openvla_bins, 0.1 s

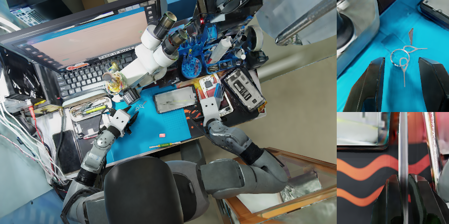R 135 -4 833, -14 -44 89, 97 -24 3, 8. L -130 -4 821, 50 -64 59, 80 60 -2, 28. Camera 851, 2 -4 -100

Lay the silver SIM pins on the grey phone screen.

124 124 126 129 128 105 0 128 128 128 128 128 128 87
